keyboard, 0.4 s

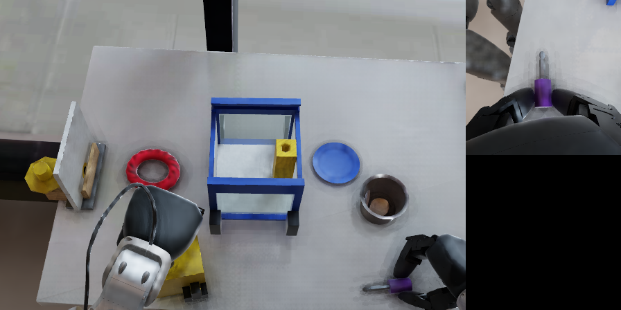R 228 758 219, -57 82 -7, -8 3 100, 17, tips -14 74 127, -15 97 121, -50 42 51. L -81 691 249, -15 98 12, 56 -1 83, 19, tips -6 62 120, -3 92 122, 41 35 57. Camera 773, -1 87 49, 100 1 0

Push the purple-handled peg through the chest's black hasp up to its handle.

R> a40 r2 s16 q1 x17 L> x19
